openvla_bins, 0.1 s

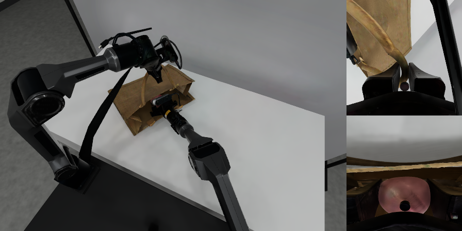R -79 -71 897, -48 -50 72, -86 43 -28, 61. L -74 -193 673, 0 -13 99, -41 -90 -12, 13. Camera 779, 0 -51 -86

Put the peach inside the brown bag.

125 125 131 128 128 128 138 128 128 128 128 128 128 15
